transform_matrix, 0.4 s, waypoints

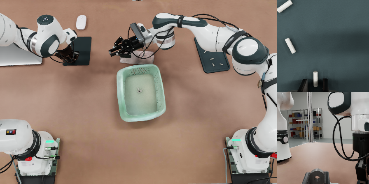R 463 159 144, -43 90 0, 90 43 -1, 22. L 493 417 15, 0 -1 -100, -7 -100 1, 25. Camera -94 18 1035, 35 0 -94, -1 -100 -1
right matrix: 0.008 0.903 -0.430 0.463 0.005 0.430 0.903 0.159 1.000 -0.009 -0.001 0.144; gripper: 0.022
left matrix: 0.998 -0.068 0.001 0.493 -0.068 -0.998 -0.006 0.417 0.001 0.006 -1.000 0.015; gripper: 0.025

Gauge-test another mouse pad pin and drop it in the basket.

right matrix: 0.007 0.901 -0.433 0.462 -0.003 0.433 0.901 0.158 1.000 -0.005 0.006 0.144; gripper: 0.000
left matrix: 0.998 -0.064 -0.004 0.488 -0.064 -0.998 -0.006 0.420 -0.004 0.006 -1.000 0.022; gripper: 0.000
